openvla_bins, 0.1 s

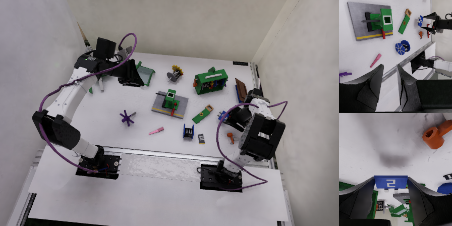R 324 30 974, -10 38 92, -59 72 -36, 61. L -134 -135 799, 69 3 72, 72 -5 -69, 27. Camera 922, 2 -47 -88

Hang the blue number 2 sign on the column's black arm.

119 124 125 133 123 122 59 128 128 128 128 128 128 80
